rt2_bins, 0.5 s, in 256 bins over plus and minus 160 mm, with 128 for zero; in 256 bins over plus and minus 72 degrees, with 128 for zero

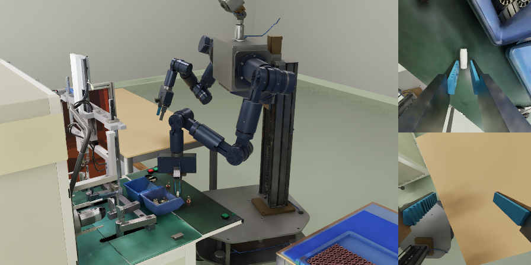R 380 -422 121, 31 2 -95, 0 -100 -2, 92. L 436 302 21, 0 2 -100, 97 -26 0, 18. Base. Camera 796 2010 917, -24 -91 -34, -97 26 0

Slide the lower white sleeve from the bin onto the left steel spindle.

0 128 128 128 128 128 128 1 129 133 124 111 133 127 209 128 128 128
